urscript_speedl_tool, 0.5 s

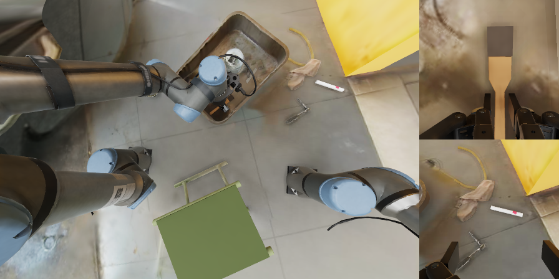R 530 219 221, 5 87 48, 99 1 -13, 87. L 21 599 253, 10 99 10, 59 2 -81, 21. Camera 641, -6 99 12, 100 6 0

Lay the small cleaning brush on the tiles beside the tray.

speedl(in_tool([0.000, 0.000, 0.000, 0.00, 0.00, 0.00]), a=5) # right
rq_move(1) # right
speedl(in_tool([0.005, -0.071, -0.174, -0.01, -0.04, 0.05]), a=5) # left
rq_move(255) # left
